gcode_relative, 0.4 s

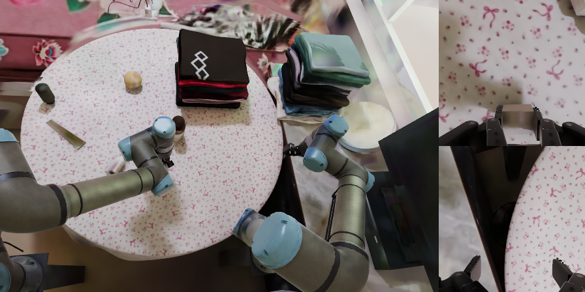R 357 -579 157, 0 0 -100, 31 95 0, 87. L 419 -30 14, 0 0 -100, 86 51 0, 38. Camera -8 2 1128, 39 -24 -89, -10 -97 21

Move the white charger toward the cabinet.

T1 G91 G1 X0.0 Y0.0 Z0.0 A0.0 B0.0 C0.0 S87.6
T2 G91 G1 X1.5 Y0.2 Z-5.3 A0.0 B0.0 C-0.2 S0.2
